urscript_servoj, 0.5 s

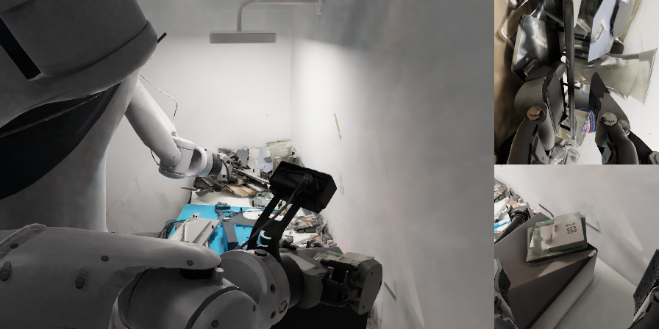R joints -143 -85 127 -131 -65 -38 -1, 254 -343 193, 94 25 -25, 26 -97 -1, 121. L joints 21 -46 28 -82 -93 -38 42, 535 315 54, 92 10 -38, 38 7 92, 20. Camera -85 -668 483, 51 80 -33, 84 -54 0
servoj([-2.4973, -1.4864, 2.2157, -2.2840, -1.1278, -0.6603, -0.0148]) # right
rq_move(0) # right
servoj([0.3591, -0.7947, 0.4953, -1.4397, -1.6280, -0.6576, 0.7279]) # left
rq_move(213) # left

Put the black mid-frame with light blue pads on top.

servoj([0.3596, -0.7967, 0.4941, -1.4382, -1.6295, -0.6570, 0.7268]) # left
rq_move(255) # left
